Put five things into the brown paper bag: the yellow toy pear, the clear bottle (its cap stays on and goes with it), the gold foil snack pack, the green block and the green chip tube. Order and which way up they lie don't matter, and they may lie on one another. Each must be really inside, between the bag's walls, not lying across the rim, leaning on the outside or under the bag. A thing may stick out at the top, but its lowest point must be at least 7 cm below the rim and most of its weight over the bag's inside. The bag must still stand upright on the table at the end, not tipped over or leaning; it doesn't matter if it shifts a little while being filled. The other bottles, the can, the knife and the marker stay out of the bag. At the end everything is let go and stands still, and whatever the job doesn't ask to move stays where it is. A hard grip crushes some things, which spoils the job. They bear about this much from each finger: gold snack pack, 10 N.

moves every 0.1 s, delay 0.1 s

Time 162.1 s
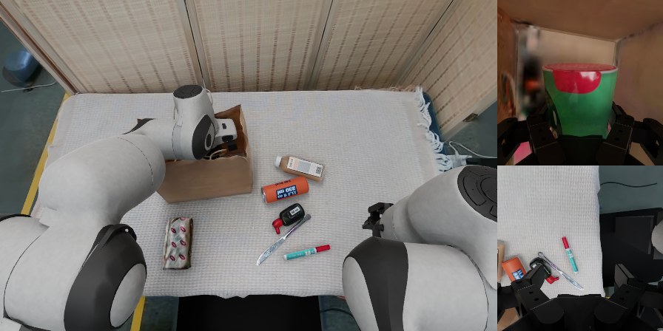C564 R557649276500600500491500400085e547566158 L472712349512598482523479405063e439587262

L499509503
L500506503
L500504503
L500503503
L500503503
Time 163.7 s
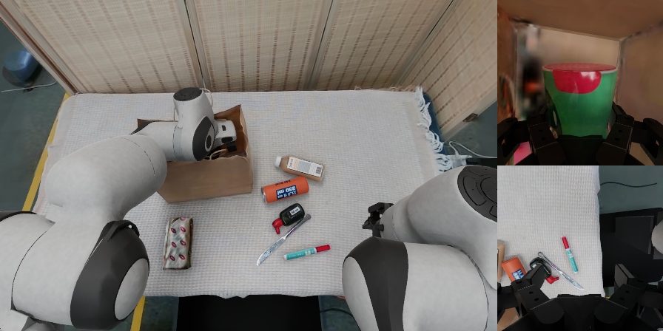C564 R557649276500600500491500400085e547566158 L471715349513597482522479405063e439589263

L500499499500499500513
L499499499500500500513
L499499499500500500507
L500485501502500501500
L501470503505501501500
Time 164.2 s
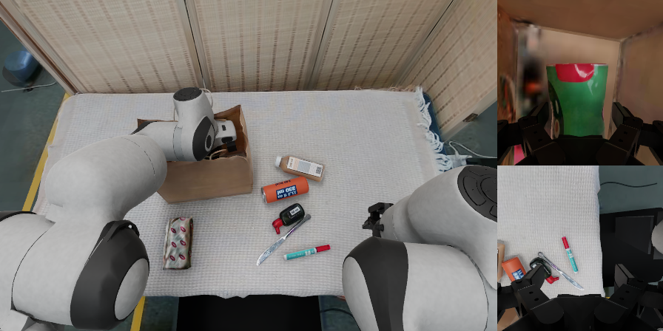C564 R557649276500600500491500400085e547566158 L472714350513597482522480405076e439587262

L506448509512505503500
L511430513517509504500
L519421509516510505500
L524418503513509505500
L517418496508505504500
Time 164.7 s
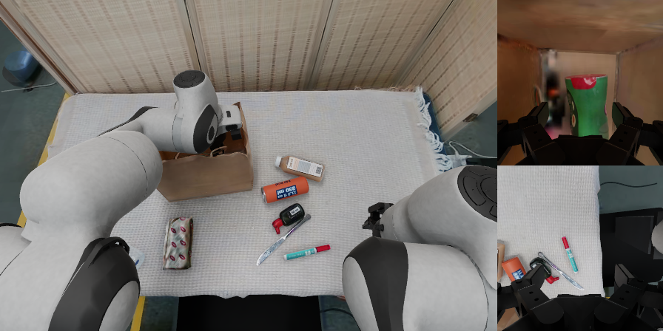C564 R557649276500600500491500400085e547566158 L478693358512599498514496401076e439581255

L508420491503502504500
L498419489500500504500
L493417491499500504500
L486419486498499504500
L481422481498499504500
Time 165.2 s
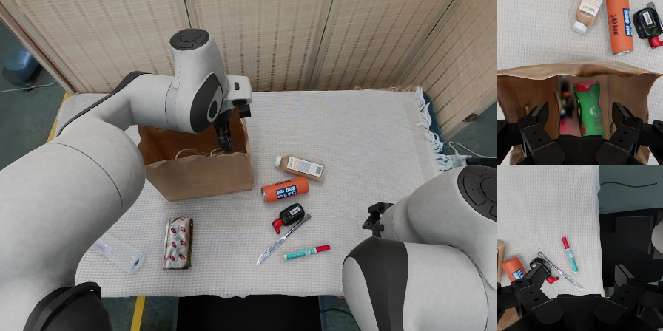C564 R557649276500600500491500400085e547566158 L482663357512599502511501401076e438572244

L472444472498498504500
L464465465498498504500
L459483459498499504500
L464495461498499504500
L463498458498500504500
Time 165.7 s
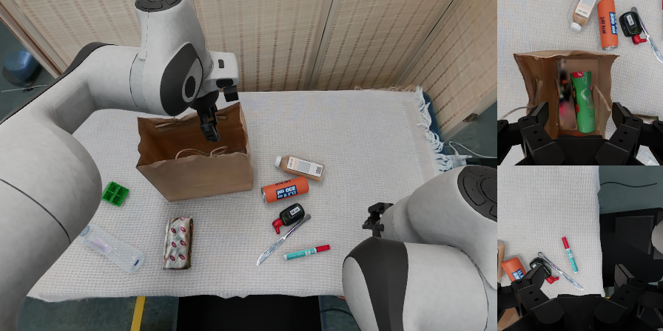C564 R557649276500600500491500400085e547566158 L473647350511599502513501401076e434566234

L462497456498500503500
L459495453499501503500
L464495459
L464495458
L464495457
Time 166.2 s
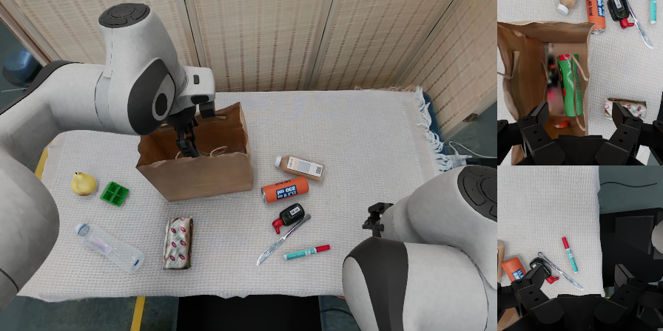C564 R557649276500600500491500400085e547566158 L462646338510599501513499401076e430561223

L461496454
L466497460
L465500459
L464502458501502502500
L461505456501503502500
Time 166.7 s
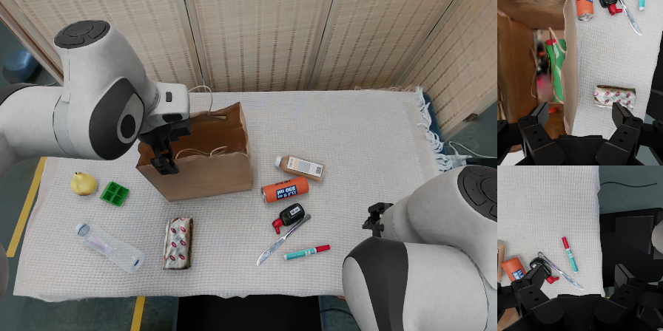C564 R557649276500600500491500400085e547566158 L452645327510599500513499401076e426559211

L466505463501503502500
L465508463501504503500
L465512463502506503500
L462517461502507503500
L468515466502506503500
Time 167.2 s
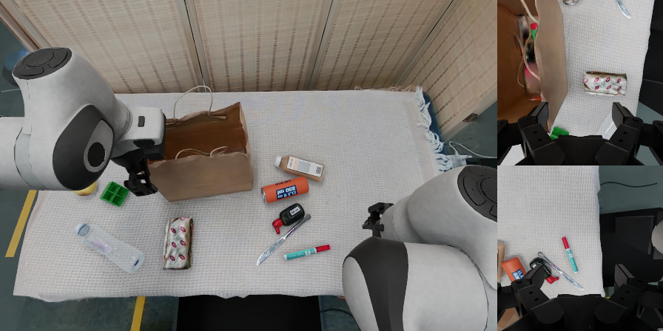C564 R557649276500600500491500400085e547566158 L441648316509600499507499400076e423558200

L468519466501507503500
L468522467501509503500
L466527466501510503500
L471523471501509503500
L472526472502510503500
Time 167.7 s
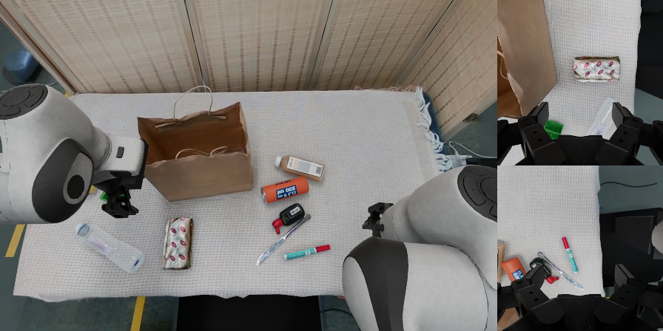C564 R557649276500600500491500400085e547566158 L430656307508600498498498400076e421558193

L473529473502511503500
L471534472502512503500
L475529475501510503500
L475531475501511503500
L475532476502512503500
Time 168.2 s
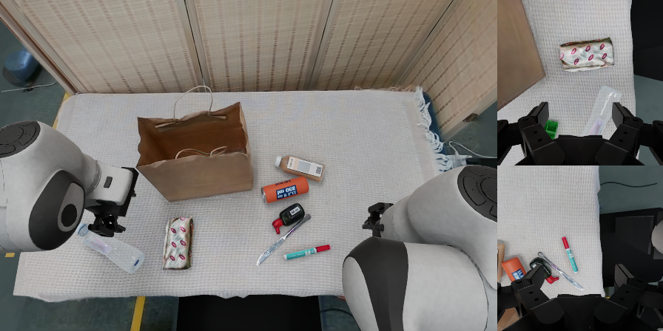C564 R557649276500600500491500400085e547566158 L422666300506600498486499401076e420559190

L474536475502514503500
L478530478501511502500
L477531477501512502500
L476533478501512503500
L474537476502514503500
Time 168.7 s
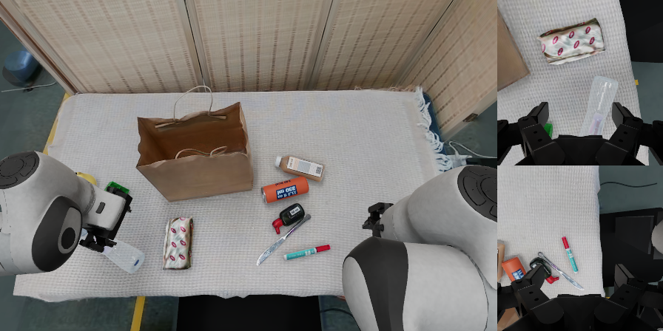C564 R557649276500600500491500400085e547566158 L414678294504600499472500404076e419559190

L478532479501511503500
L479535480500511502500
L480538482500511503500
L480541483500511503500
L482538484500509503500
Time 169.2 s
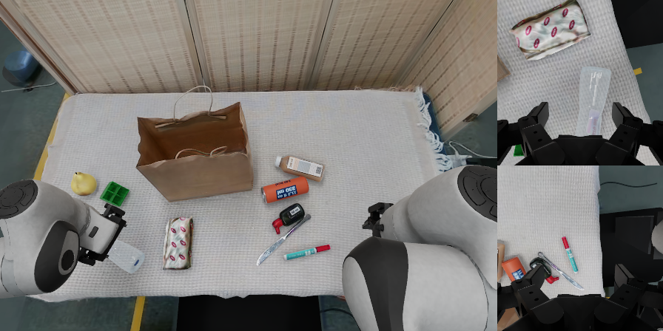C564 R557649276500600500491500400085e547566158 L407689288502600500460501408076e418559193

L486535487499507502500
L490530491499505502500
L493526494499504502500
L495523495500503501500
L496520495499503501500
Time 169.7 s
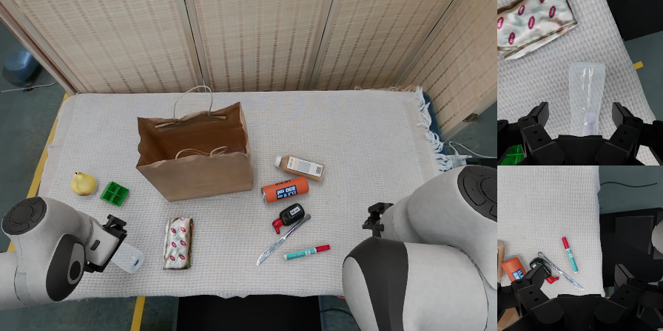C564 R557649276500600500491500400085e547566158 L404699286501600500455501411076e418558200

L497518495
L498516495
L499515495
L500515495
L501513496
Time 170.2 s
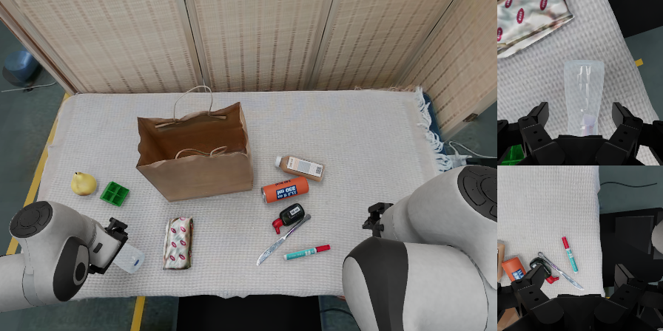C564 R557649276500600500491500400085e547566158 L403704285500600500454500411076e418558206

L502510496
L502507497
L503505497
L503504497
L503504497
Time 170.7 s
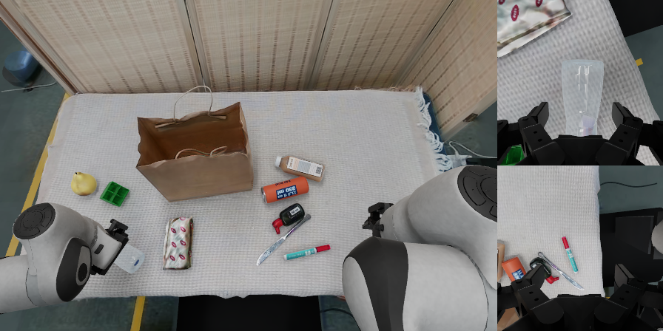C564 R557649276500600500491500400085e547566158 L402705285500600500454500411076e418559208

L503504497
L502503498
L501502498
hold
hold
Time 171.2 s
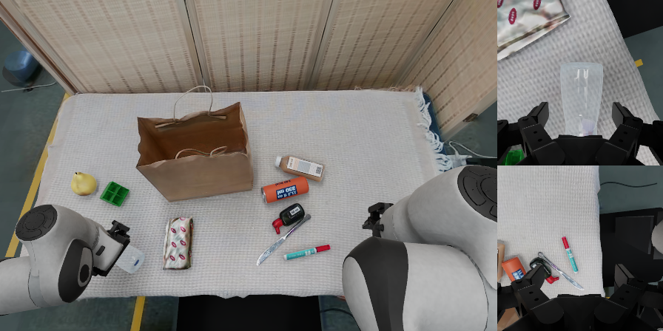C564 R557649276500600500491500400085e547566158 L403706284500600499453499412076e418559209

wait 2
L499509501501501500509
L499519502501501500509
L499519501500501500506
L498524500
L498523501
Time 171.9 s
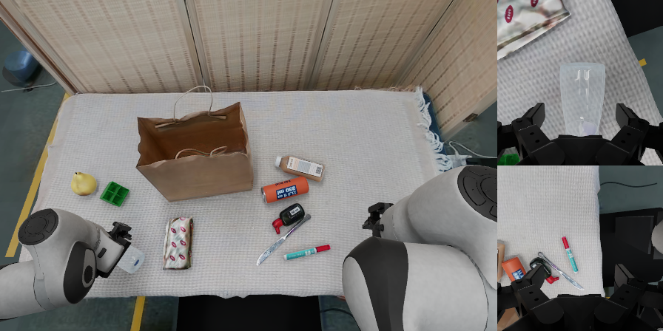C564 R557649276500600500491500400085e547566158 L403710284501600501453501412085e418559214

L497522502
L497520503
L497515504
L498512504
L500510505
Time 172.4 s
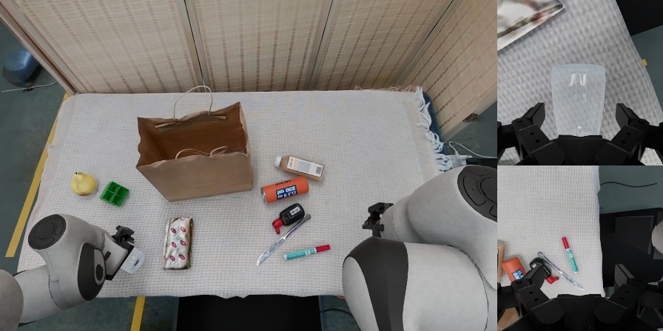C564 R557649276500600500491500400085e547566158 L402717283501600500453501412085e420561223

L502510504
L503511504
L503511503
L502509504
L501506504
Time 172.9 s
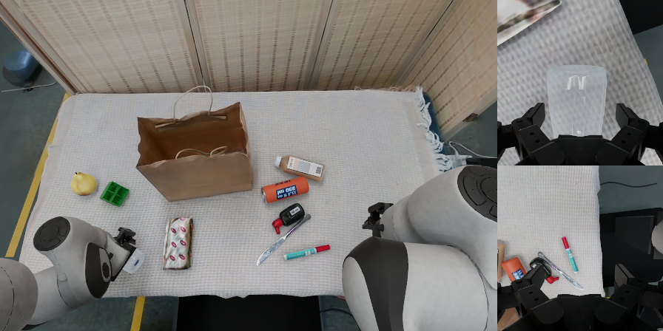C564 R557649276500600500491500400085e547566158 L403720283500600500453500412085e421562227

L500503505
L500502505
L500501505
L500501505
L500501504
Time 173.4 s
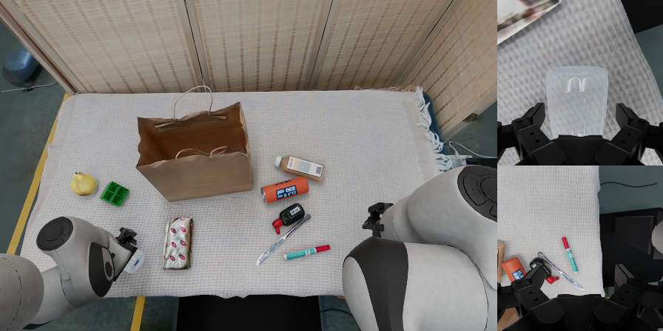C564 R557649276500600500491500400085e547566158 L403721284500600500452500412085e422563229

L499501502
hold
hold
hold
hold
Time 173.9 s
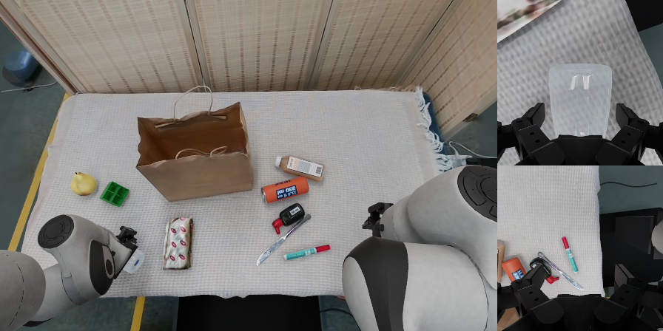C564 R557649276500600500491500400085e547566158 L402721284500600500453500412085e422563230

hold
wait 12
L501499501500500500460
L501498501500500500460
L501498501500500500460
L501498501500500500460
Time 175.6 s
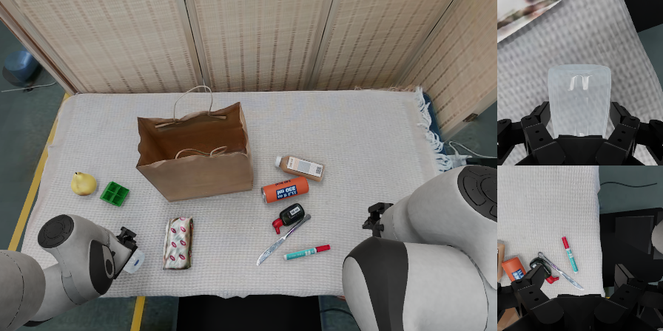C564 R557649276500600500491500400085e547566158 L403721284500600500453500412062e422563230

L501498500500500500460
L500499500500500500460
L500486499500500501460
L500473499500500501460
L506452503501497500490
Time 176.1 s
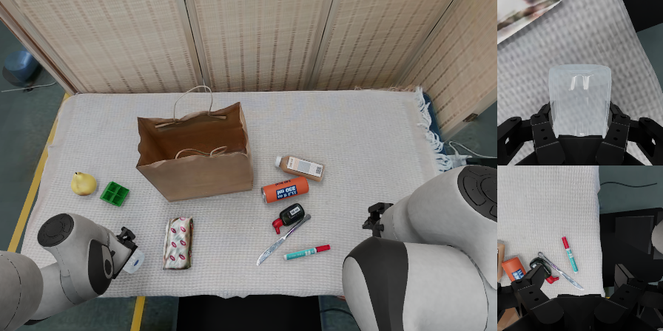C564 R557649276500600500491500400085e547566158 L402719284499600498451498413057e421562225

L514436507502495499490
L526430516502492498490
L534430524502490498490
L540435530502489498490
L544440534501489499490
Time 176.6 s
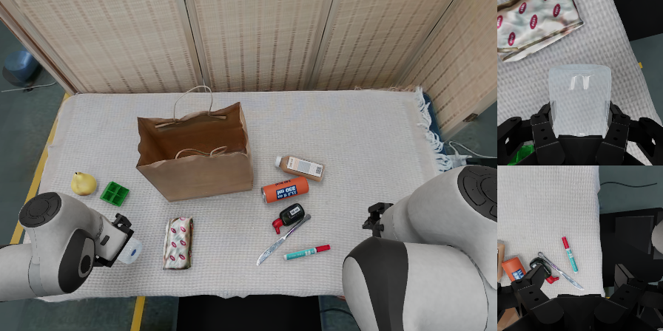C564 R557649276500600500491500400085e547566158 L409697290501600499458499409057e418558205

L545445536500488499490
L546447537500487498490
L545449538499487498490
L544449538499487498490
L544450539499487498490
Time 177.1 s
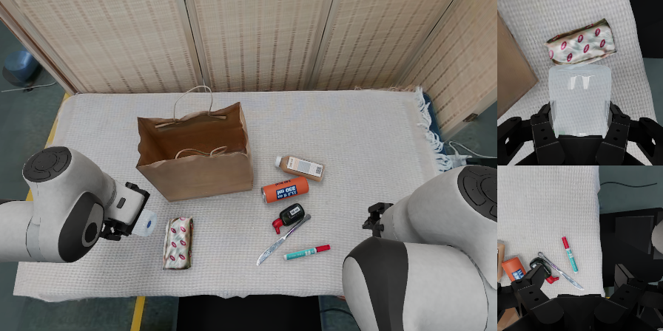C564 R557649276500600500491500400085e547566158 L425676303502600500471500404057e418558198

L545450540499487498490
L545452541499487498490
L546454543498487498490
L547459547498487498490
L549464551497487498490
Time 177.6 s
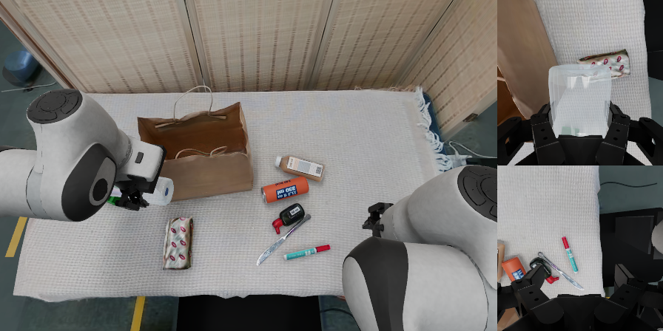C564 R557649276500600500491500400085e547566158 L440655316504600501485502401057e421558201

L547474550497488498490
L544484549497489498490
L542490547497490498490
L530498536497493499490
L530501536498493499490
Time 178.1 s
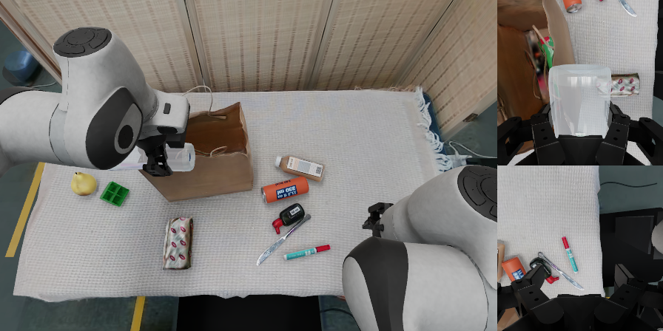C564 R557649276500600500491500400085e547566158 L453644329506600501497501400057e426559212

L532502538498492499490
L537502542498492498490
L531503535498494498490
L533507537498494498490
L532511538498493498490
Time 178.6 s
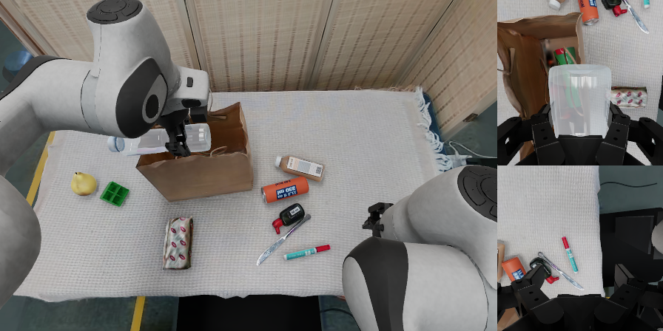C564 R557649276500600500491500400085e547566158 L462642340506600502504501400057e430561223

L533512539498493498490
L531512536498494498490
L528512533498495499490
L525512529499495499490
L522511526499496499490
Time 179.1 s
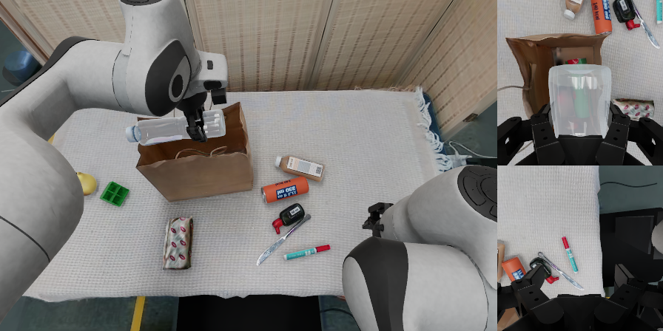C564 R557649276500600500491500400085e547566158 L470644349507600502510501400057e434565232

L519511522499496498490
L517510519499497498490
L516510517499497498490
L515510516498497498490
L515510515498497498490
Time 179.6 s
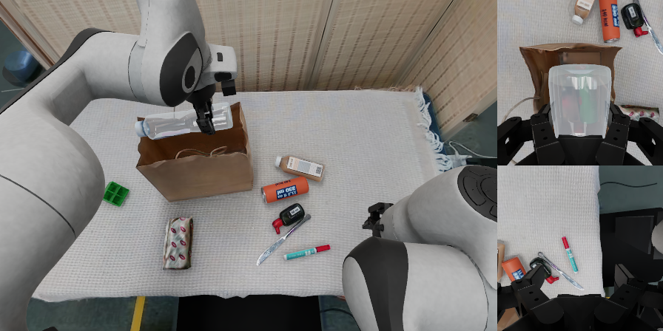C564 R557649276500600500491500400085e547566158 L473645354507600502512501401057e437567237

L515510515498497498490
L514510513499497499490
L512510511
L510509508
L509509507
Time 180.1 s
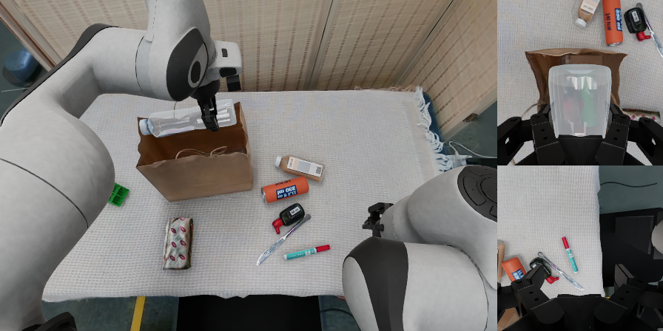C564 R557649276500600500491500400085e547566158 L475645356507600502513501401057e438569240

L508509507
L507508506
L505506505
L503503503
hold
